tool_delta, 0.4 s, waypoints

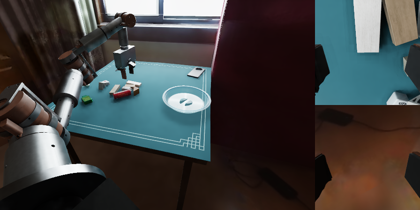R 728 803 61, 48 69 55, 77 -2 -64, 72. L -178 374 818, 0 100 0, -40 0 -92, 68. Base. Head 41 37. Camera 439, -1 59 81, 100 1 0

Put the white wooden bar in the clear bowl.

R500500500 L498498519500500501483
